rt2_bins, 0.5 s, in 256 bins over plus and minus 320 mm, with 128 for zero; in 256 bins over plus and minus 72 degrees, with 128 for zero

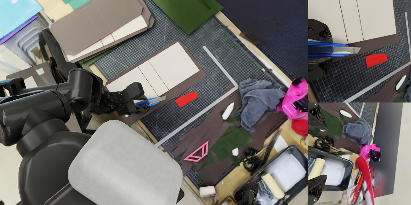R 379 -332 201, 79 22 -58, 27 -96 1, 92. L 278 184 38, 57 -23 -79, -35 -94 2, 31. Camera 149 -19 1024, 15 18 -97, 77 -64 0

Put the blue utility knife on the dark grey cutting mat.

0 128 128 128 128 128 128 0 161 169 134 129 128 142 255
